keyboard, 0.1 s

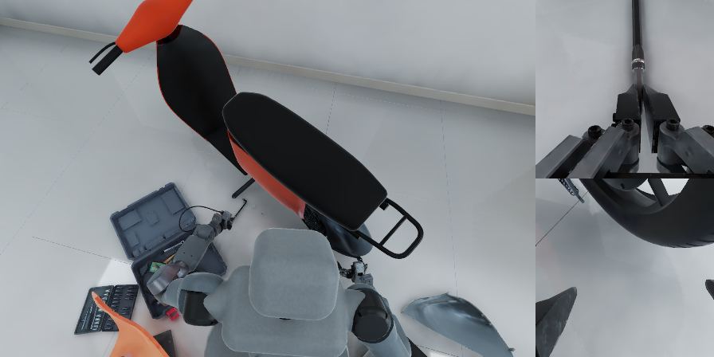R 404 1419 376, -14 59 80, 98 -1 18, 101. L -198 1499 632, 36 73 58, 85 0 -52, 6. Camera 1515, 0 86 52, 100 0 0

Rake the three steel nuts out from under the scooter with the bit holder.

L> a9 s9 x6
